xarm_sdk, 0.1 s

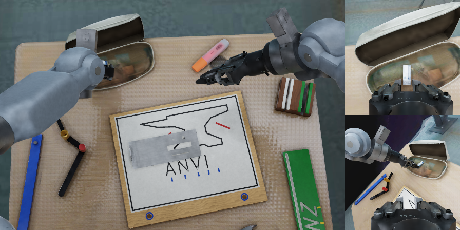R 519 -33 220, 3 77 -64, 67 -49 -56, 23. L 621 216 25, 34 -4 -94, -10 -99 1, 23. Camera 110 50 1324, 28 -1 -96, -4 -100 0
right.set_servo_cartesian([519.0, -32.9, 220.4, -139.1, -31.7, 29.0])
right.set_gripper_position(185)
left.set_servo_cartesian([620.9, 215.7, 24.8, 179.7, -20.0, -5.7])
left.set_gripper_position(188)

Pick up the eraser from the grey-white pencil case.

right.set_servo_cartesian([519.1, -32.9, 220.3, -139.1, -31.7, 29.0])
right.set_gripper_position(196)
left.set_servo_cartesian([621.9, 215.4, 17.0, 179.8, -19.9, -5.8])
left.set_gripper_position(195)
